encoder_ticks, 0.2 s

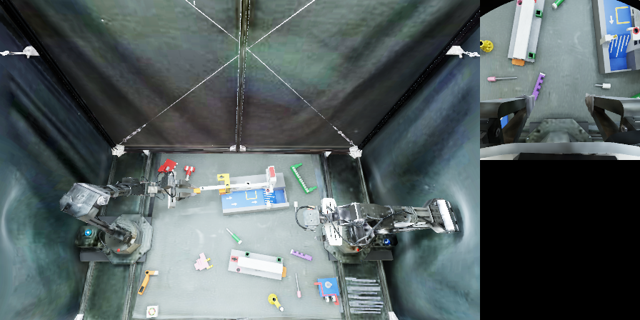R joints 0 -44 32 -1 83 1, -1 -271 254, 2 29 -96, 100 0 2, 62. L joints 66 -1 65 72 -64 -26, 181 188 114, 6 -96 -27, 100 7 -2, 20. Camera -204 28 1219, 43 -3 -90, -1 -100 3
2051,1552,2415,2040,2991,2058,62,2804,2042,2792,2864,1317,1754,20

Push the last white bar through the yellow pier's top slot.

2051,1552,2415,2040,2991,2058,62,2782,2047,2782,2845,1326,1760,0
